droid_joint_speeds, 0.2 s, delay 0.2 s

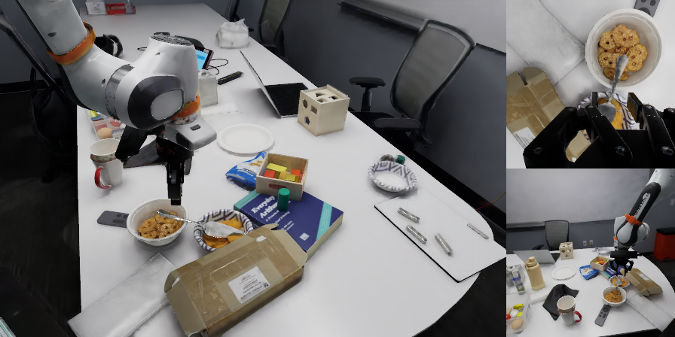R joints 1 14 11 -142 4 154 54, 449 108 165, -7 7 -100, 72 69 0, 43. Camera 100 -355 655, 65 47 -59, 60 -80 3

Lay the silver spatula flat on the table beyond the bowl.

[0.00, 0.11, 0.01, 0.06, 0.06, 0.03, 0.07, 0.51]
